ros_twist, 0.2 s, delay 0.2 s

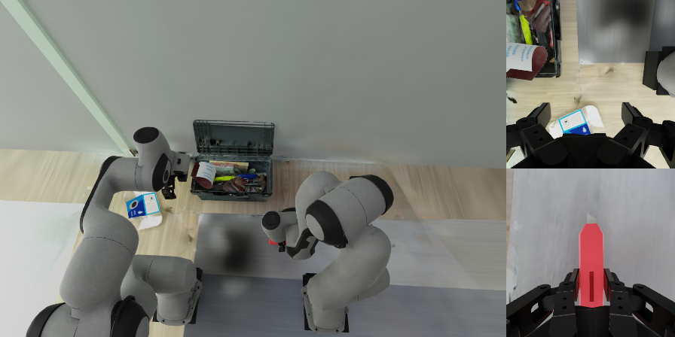R 210 -133 79, 3 -22 -98, -100 -8 -1, 28. L 320 303 396, -3 0 -100, -100 0 3, 85. Camera -99 -18 1357, 47 3 -88, 5 -100 -1

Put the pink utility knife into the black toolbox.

right_twist: {linear: {x: 0.000, y: 0.000, z: 0.000}, angular: {x: 0.00, y: 0.00, z: 0.00}}
right_gripper: {position: 0.000}
left_twist: {linear: {x: 0.000, y: 0.000, z: 0.000}, angular: {x: 0.00, y: 0.00, z: 0.00}}
left_gripper: {position: 0.085}
